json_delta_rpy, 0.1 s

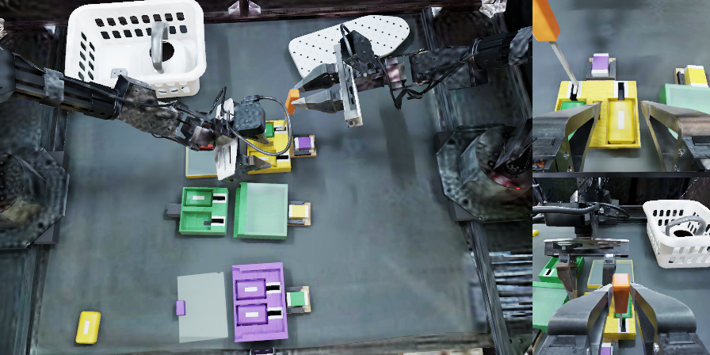R 119 -86 159, -1 95 -30, 100 1 -1, 16. L 57 -25 54, -1 -74 -68, -100 1 1, 42. Camera -279 -7 831, 34 -2 -94, -6 -100 0

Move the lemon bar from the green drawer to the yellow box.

{"right": {"position": {"x": -0.5, "y": 0.2, "z": 0.0}, "grip": 0.00}, "left": {"position": {"x": 0.2, "y": 1.6, "z": 7.8}, "rotation": {"roll": -2.2, "pitch": 0.1, "yaw": 0.3}, "grip": 0.67}}
